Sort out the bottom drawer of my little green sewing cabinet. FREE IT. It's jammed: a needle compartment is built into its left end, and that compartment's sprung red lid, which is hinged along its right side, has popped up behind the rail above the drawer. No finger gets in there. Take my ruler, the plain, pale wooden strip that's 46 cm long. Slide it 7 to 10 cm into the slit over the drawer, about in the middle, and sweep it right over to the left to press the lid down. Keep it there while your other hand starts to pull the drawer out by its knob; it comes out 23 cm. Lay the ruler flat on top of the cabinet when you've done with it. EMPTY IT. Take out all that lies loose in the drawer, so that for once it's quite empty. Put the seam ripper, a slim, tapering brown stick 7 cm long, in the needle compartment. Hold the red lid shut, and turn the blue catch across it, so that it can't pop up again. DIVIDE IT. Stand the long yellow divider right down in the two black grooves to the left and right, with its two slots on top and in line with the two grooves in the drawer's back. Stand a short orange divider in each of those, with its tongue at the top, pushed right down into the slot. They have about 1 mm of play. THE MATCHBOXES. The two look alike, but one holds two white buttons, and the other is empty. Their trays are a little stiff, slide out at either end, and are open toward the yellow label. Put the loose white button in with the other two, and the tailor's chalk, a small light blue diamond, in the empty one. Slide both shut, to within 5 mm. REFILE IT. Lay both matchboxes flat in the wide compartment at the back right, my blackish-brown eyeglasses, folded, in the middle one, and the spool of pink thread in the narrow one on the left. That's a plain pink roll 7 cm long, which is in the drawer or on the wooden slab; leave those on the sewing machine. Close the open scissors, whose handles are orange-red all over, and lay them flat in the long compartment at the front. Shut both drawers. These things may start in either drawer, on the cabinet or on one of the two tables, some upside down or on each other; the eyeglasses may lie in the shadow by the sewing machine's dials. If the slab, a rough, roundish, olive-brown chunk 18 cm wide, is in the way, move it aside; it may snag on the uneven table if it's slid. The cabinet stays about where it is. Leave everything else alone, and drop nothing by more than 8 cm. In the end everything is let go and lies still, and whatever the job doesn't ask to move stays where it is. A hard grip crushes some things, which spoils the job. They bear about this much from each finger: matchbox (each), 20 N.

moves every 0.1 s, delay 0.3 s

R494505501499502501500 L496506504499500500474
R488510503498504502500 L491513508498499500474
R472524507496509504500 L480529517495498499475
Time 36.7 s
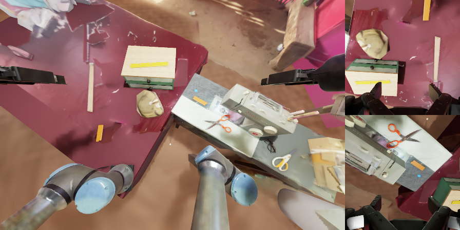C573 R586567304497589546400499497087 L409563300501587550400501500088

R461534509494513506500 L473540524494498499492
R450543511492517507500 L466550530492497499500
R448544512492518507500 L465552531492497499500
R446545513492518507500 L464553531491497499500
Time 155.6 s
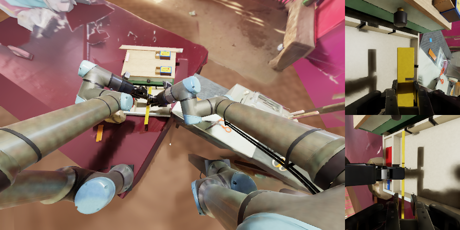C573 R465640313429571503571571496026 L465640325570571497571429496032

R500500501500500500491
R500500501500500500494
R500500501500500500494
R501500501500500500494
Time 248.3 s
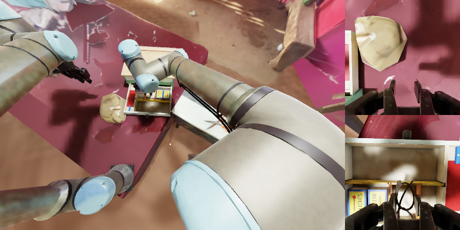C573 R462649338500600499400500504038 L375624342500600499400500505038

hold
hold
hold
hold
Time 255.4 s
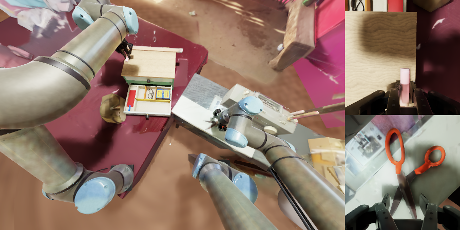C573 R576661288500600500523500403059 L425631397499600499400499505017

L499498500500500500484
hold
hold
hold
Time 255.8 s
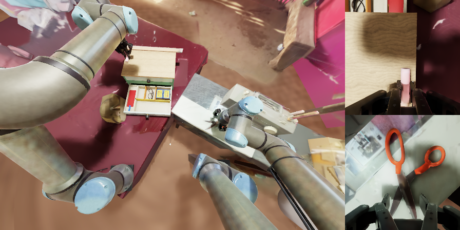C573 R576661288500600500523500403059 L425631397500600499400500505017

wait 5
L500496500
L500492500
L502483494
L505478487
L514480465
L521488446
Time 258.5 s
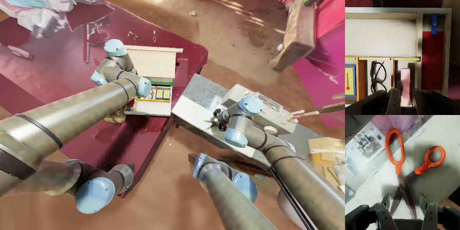C573 R576661288500600500523500403059 L445652344500600500400500505017

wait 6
L501507501500501501490
L501514501500503501490
L501522501
L500524500
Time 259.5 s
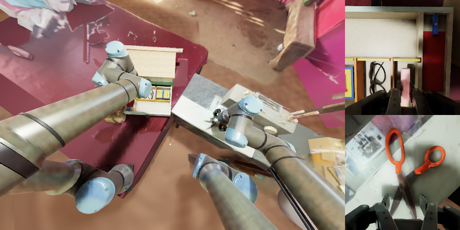C573 R576661288500600500523500403059 L445653344500600499400500506017

L500521500
L500516500
L500508500500500500514
L500503500500500500508
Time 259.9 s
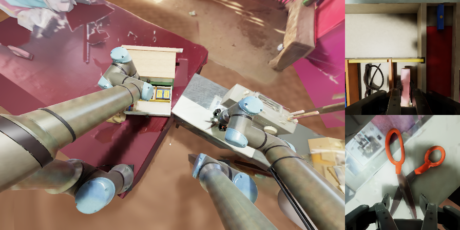C573 R576661288500600500523500403059 L445661344499600499400499508017

L500500500500500500508
hold
hold
hold
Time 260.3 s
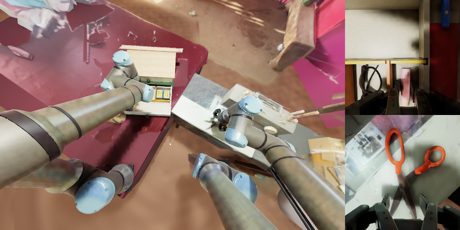C573 R576661288500600500523500403059 L445663344499600499400499508026

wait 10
R500505499
R501509499
R500512499
R501511499
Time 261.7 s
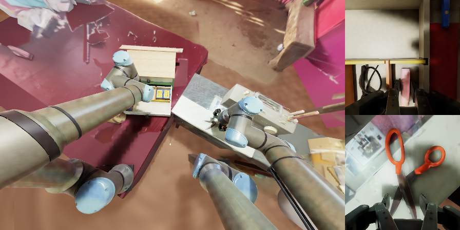C573 R576661288500600500523500403059 L445663344499600499400499508024

R500510499
R500509499
R500506500500499500460
R500503499500499500460
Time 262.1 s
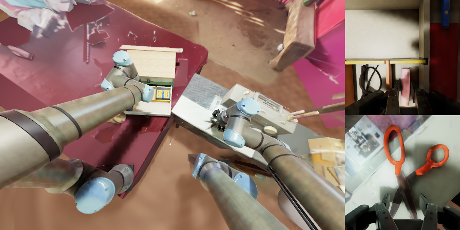C573 R576666288500600500523500403059 L445663344499600499400499508024

R500501499500499500460
R500500499499500500460
R500500500499500500474
R500500500499501500478
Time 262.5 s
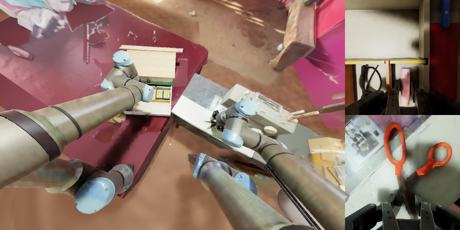C573 R576667288500600501524500403025 L445663344499600499400499508024

R500500500500500500478
R500500500500500500478
hold
hold
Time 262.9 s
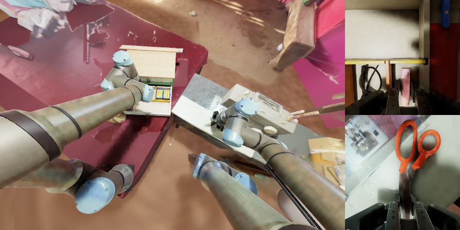C573 R576667288500600500523500403022 L445663344499600499400499508024

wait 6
R500496500 L500496500
R500492500 L500492499
R497482500 L496483498
R494476500 L492476496
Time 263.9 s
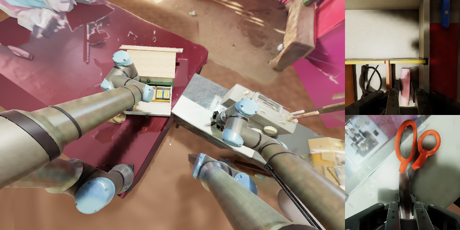C573 R576667288500600500524500403022 L445663344499600499400499508024

R474470500 L471469497
R457470499 L452467497
R439471502 L436467499
R435473504 L437469499
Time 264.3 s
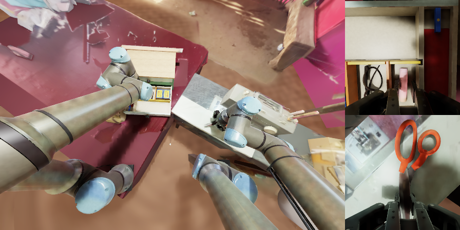C573 R573659288500600499524499403022 L442655343500600499400500508024

R431478511501501500490 L436470500
R430482515 L436470500
R430488520500502500490 L436470500
R429489521 L435471500
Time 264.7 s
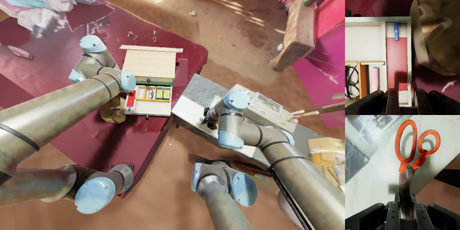C573 R549650289500600500523500403022 L419644342499600499400499508024

R430491522500502500490 L435471500
R430491522 L436471500
R430492523500502500490 L443474500
R429492523 L450478500
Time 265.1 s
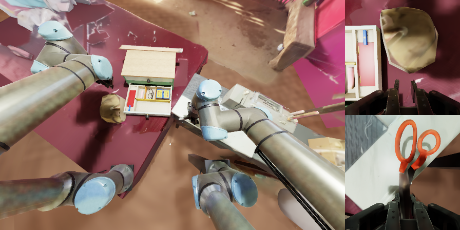C573 R524645296500600500521500402022 L396634343499600499400499508024

R430492523500502500490 L466486500
R430491522 L477490500
R430492522500502500490 L491497499
R429492522500502500490 L495499499
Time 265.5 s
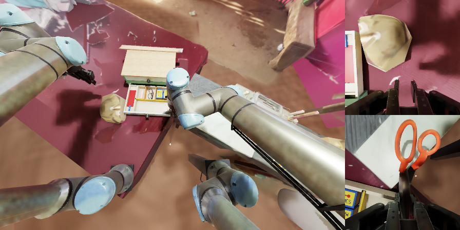C573 R498642305500600500519500402022 L377625343499600500400499508024

R430496523 L499501499
R430500523500502500490
R451520516
R470536509
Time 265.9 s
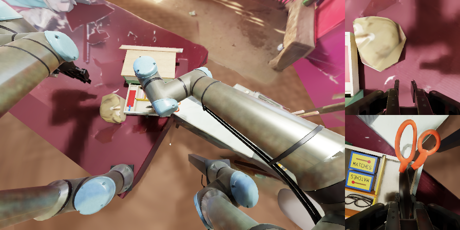C573 R472639313500600500517500401022 L375624343499600499400499508024

R491538502
R496527501
R500512500
R500505500
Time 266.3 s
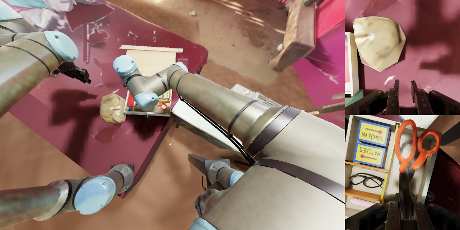C573 R458649318500600500516500401022 L375624343499600499400499508024

hold
hold
R500508501500501500490
R500515502500503500490
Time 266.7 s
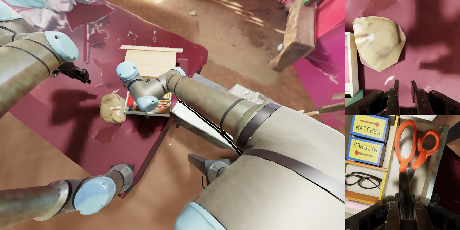C573 R458652318500600500516500401022 L374624342499600499400499508024

R500523502
R500526501
R501522501
R501517501
R501508501500500500514
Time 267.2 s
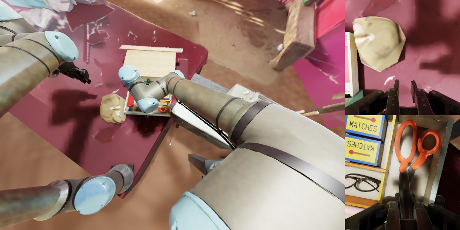C573 R458659318500600500513500401022 L374624342499600499400499508024

R500504501500500500506
R500500501500500500506
hold
hold
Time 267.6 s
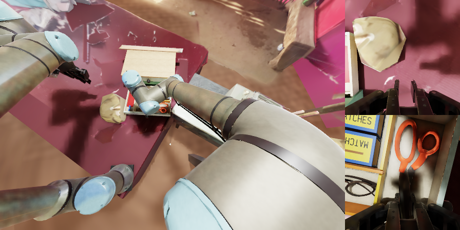C573 R458663318500600500513500401027 L374624342499600499400499508024

hold
hold
hold
hold
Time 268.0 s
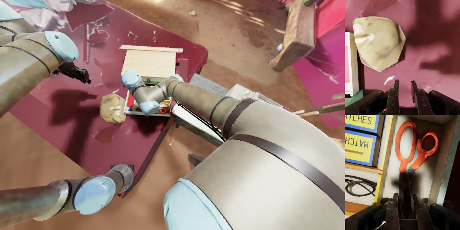C573 R458663318500600500513500401028 L374624342499600499400499508024

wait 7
R500496500
R500492500
R500484500
R500477500
R500471493504513500472
R500468486507527500472
R499476476510544502473
R499486473512550504489
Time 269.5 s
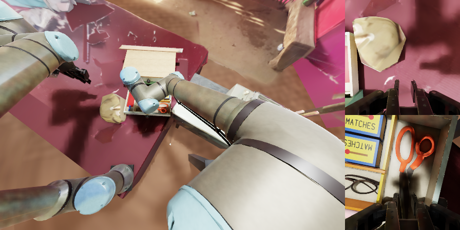C573 R459657318500600500510500401027 L374624342499600499400499508024

R499495470513553507500
R499497470514553508500
R499500470513552511500
R499501471514553513500
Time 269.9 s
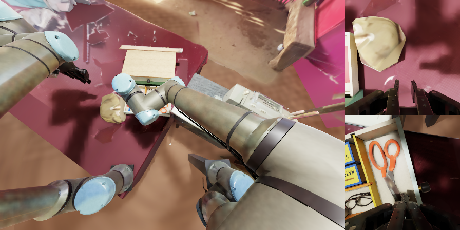C573 R458651309501599515452513413000 L374624342499600499400499508024

R500505471514552515500
R500508471514551517500
R500520477510538514500
R500530483507527511500
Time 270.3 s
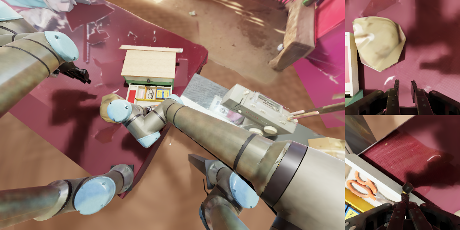C573 R458651299502595531407513466000 L374624342499600499400499508024

R500531492503512505500
R500524495502505502500
R500511499
R500505499
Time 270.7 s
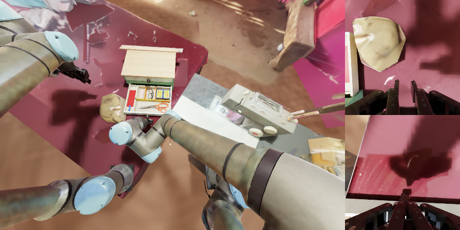C573 R458660292502592540400500506000 L374624342499600499400499508024

hold
hold
R500500503
R500500508
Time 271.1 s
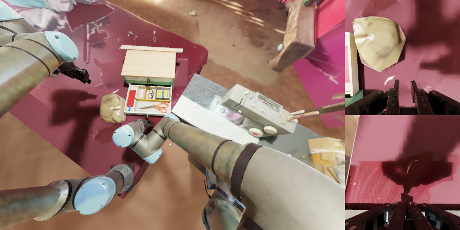C573 R458663292503591541400500505000 L374624342499600499400499508024

R500500513
R500500515
R500500515
R501499516
R501499520
R501499524
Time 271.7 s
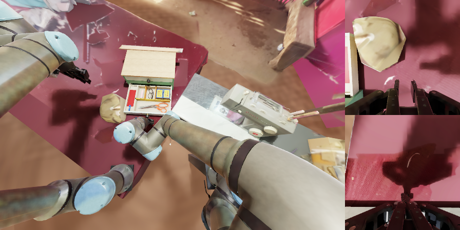C573 R459663297503591541400500505000 L374624342499600499400499508024

R501500532
R501500537
R502500541
R502499540
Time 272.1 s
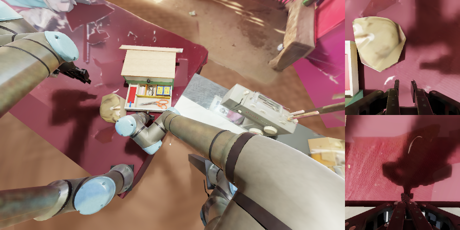C573 R459663305503591541400500505000 L374624342499600499400499508024

R502500540
R502500540
R502500540
R502500540
